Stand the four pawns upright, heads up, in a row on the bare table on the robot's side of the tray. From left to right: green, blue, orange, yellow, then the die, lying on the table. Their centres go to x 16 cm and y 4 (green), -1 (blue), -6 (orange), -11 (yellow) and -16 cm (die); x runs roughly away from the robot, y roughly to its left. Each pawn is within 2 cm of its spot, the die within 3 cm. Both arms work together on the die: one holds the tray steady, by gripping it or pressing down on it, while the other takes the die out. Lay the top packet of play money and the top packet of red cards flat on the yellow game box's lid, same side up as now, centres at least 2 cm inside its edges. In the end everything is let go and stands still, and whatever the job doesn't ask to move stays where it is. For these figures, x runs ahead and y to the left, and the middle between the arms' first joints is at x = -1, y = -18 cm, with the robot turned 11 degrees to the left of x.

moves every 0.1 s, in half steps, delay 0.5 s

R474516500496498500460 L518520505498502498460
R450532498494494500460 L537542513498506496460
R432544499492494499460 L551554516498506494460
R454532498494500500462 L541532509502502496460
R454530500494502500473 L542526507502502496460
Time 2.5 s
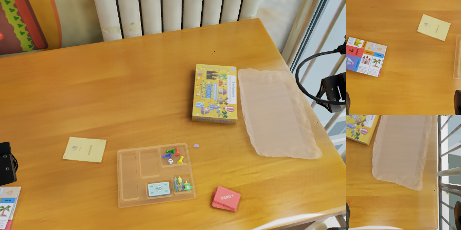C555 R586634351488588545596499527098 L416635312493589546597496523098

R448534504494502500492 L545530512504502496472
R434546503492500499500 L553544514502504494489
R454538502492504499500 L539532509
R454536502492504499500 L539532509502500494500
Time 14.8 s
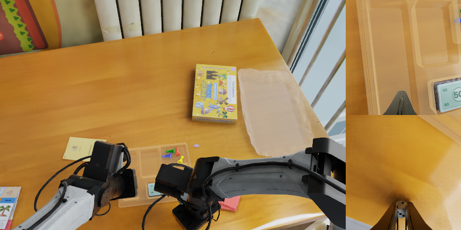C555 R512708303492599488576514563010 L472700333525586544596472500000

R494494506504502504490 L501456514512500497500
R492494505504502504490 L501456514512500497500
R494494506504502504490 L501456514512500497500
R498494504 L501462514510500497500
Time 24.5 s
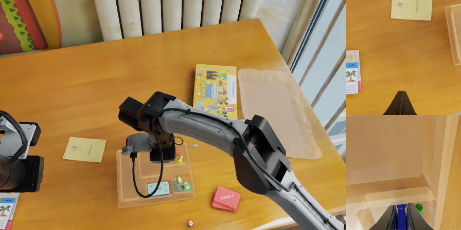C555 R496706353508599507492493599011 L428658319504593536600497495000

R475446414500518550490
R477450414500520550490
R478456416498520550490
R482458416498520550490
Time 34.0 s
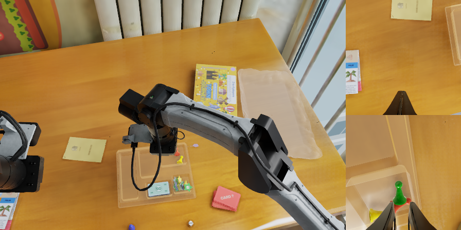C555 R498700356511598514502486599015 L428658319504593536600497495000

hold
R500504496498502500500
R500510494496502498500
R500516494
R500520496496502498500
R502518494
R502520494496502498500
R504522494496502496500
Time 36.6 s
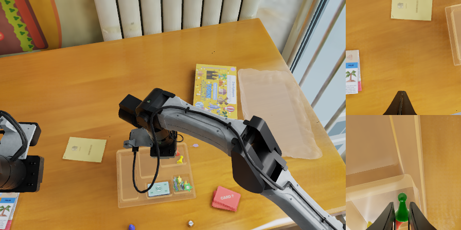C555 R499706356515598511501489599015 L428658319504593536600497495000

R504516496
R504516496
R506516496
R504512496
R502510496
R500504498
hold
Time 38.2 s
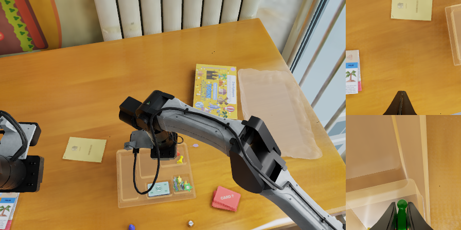C555 R499708356516598510501489599011 L428658319504593536600497495000

R496480502502500504490
R494460506505500508490
R489444507507500511490
R487428507509500513490
R483416507513500517490
R479402506514500521490
R471398492520508532490
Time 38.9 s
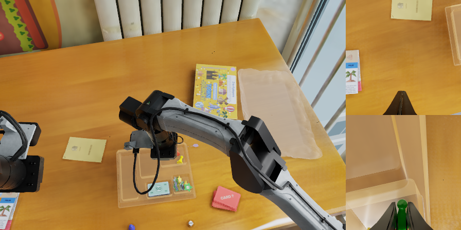C555 R499708356516598510501489599011 L428658319504593536600497495000

R466406475521514540490
R464420449521518544490
R461430431518522546490
R462436427518524546490
R464438427516526545490
R465438431516528547490
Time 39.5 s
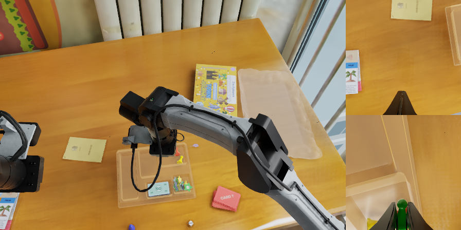C555 R497702357508598515505484599011 L428658319504593536600497495000

R469436437518530548490
R471438440520532548490
R470442442520532546490
R470454444520534546490
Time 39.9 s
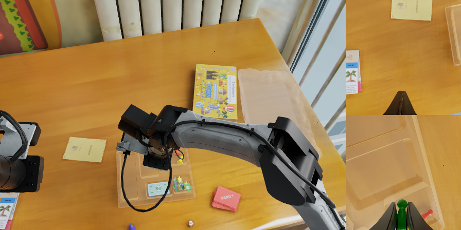C555 R489698346487596526518477596011 L428658319504593536600497495000

R470462447520534548490
R474470452520534548490
R476472454520534548490
R473470456522536548490
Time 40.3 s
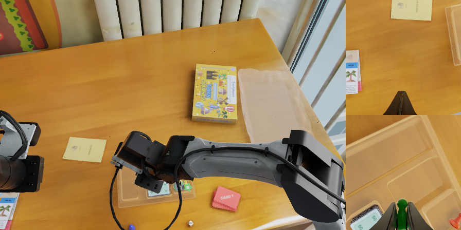C555 R482696334469588536534475591011 L428658319504593536600497495000

R473476456522536546490
R475490456521536544490
R483510457521536540490
R485514459521536540490
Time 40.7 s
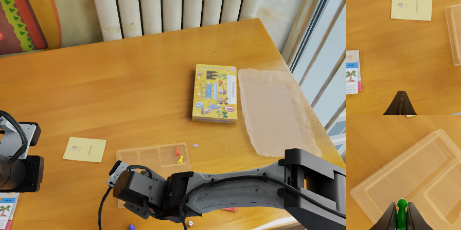C555 R474698323455576547550477584011 L428658319504593536600497495000

R485508461521536540490
R496498478516530527490
R493490485514528527490
R481476486513524533490
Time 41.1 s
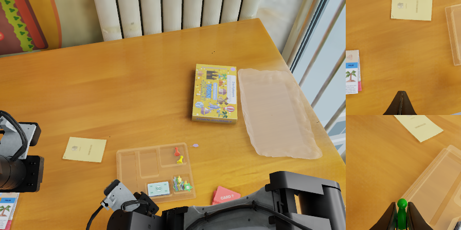C555 R465697313444557560565486574011 L428658319504593536600497495000

R479470488512520529490
R487482489509514519490
R486484495505510514490
R486484497503508512490
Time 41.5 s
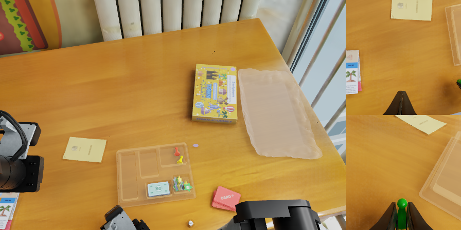C555 R463705306445544571575490565011 L428658319504593536600497495000

R486480495503506512490
R484478495503504512490
R485484493503504510490
R487490493503504508490
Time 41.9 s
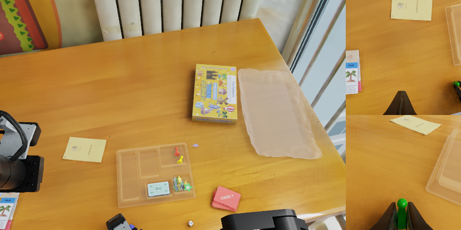C555 R461707304446536576580494560011 L428658319504593536600497495000

R487496491502502506490
R489498491
R489498491
R489498491
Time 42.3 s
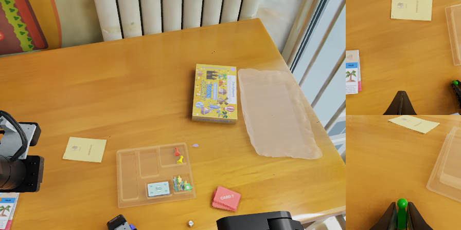C555 R461708304447534577581495558011 L428658319504593536600497495000

R489498491
R489498491
R491498491
R493498491
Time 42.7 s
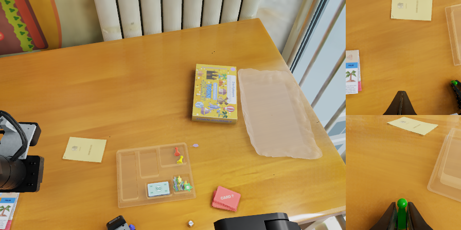C555 R460708304448533579582496557011 L428658319504593536600497495000

R495498492
R496498494
R498498498
hold
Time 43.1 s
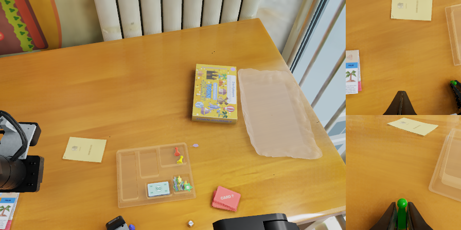C555 R460708304448532579583496556011 L428658319504593536600497495000

hold
R500498500500500500520
R500498500500500500519
R500498500500500500514
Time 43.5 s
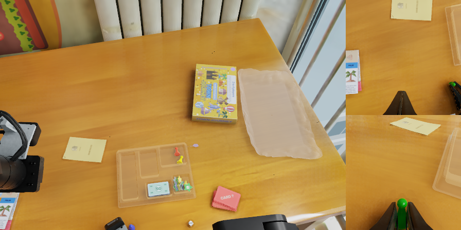C555 R459708303447532578582497557011 L428658319504593536600497495000

R502492504
R502492506
R502492506
R502490506
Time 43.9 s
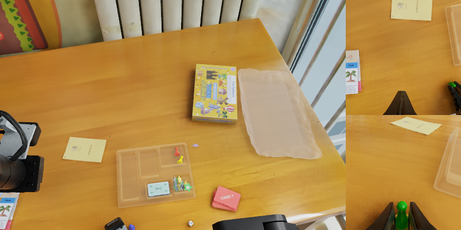C555 R459708303446533578582497558022 L428658319504593536600497495000

R502490506
R500480506502504504500
R498472504502504506500
R494450504501502512500
R488428501499502518500
R486406501498502522500
R484388501498502526500
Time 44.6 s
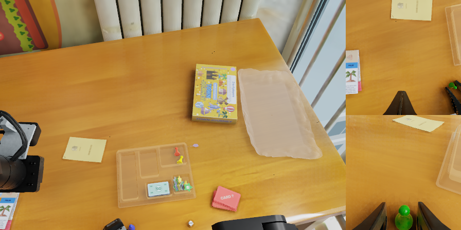C555 R459709302446533577581497558029 L428658319504593536600497495000

R504402524483504517488
R526428546469508506488
R537442559456508505494
R539452571449512508500
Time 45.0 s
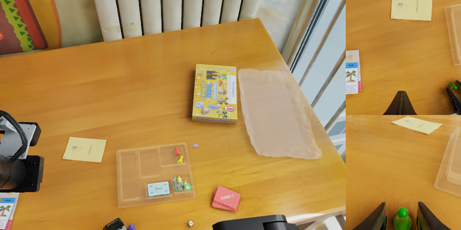C555 R459707302446532578582498558029 L428658319504593536600497495000

R541462567445510508500
R539468559443510506500
R536468555443508506500
R530462554443508508500
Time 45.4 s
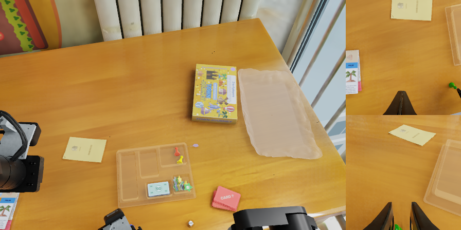C555 R462698305449539577583499556018 L428658319504593536600497495000

R526462554445508508500
R526464552447506508500
R526474552447506506500
R528484550448504504500
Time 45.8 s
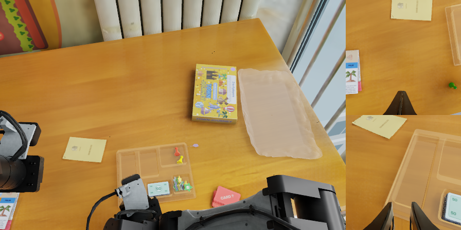C555 R472695318460561569588505547018 L428658319504593536600497495000

R524486552448504504500
R526496552448504502500
R526508552448502498500
R530526551448500494500
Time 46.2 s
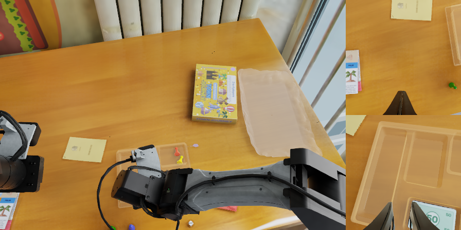C555 R481694328470579553592511537018 L428658319504593536600497495000

R530530549448498494500
R526524548450498496500
R509512533466496503500
R504512526470496504500
